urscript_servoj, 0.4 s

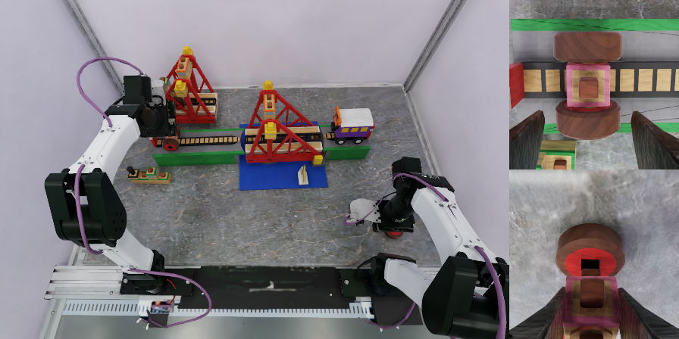R joints -9 65 37 -63 0 -98, 149 -366 60, 0 0 -100, 100 -2 0, 31. L joints 1 96 78 -34 0 -1, 424 311 149, 62 1 -79, 2 -100 1, 54. Camera -110 4 850, 49 3 -87, 1 -100 -3
servoj([-0.1644, 1.1258, 0.6517, -1.0980, 0.0072, -1.7092]) # right
rq_move(163) # right
servoj([0.0185, 1.6727, 1.3617, -0.5847, 0.0056, -0.0148]) # left
rq_move(94) # left

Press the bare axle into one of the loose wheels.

servoj([-0.1670, 1.1347, 0.6350, -1.0745, 0.0150, -1.6982]) # right
rq_move(204) # right
rq_move(92) # left
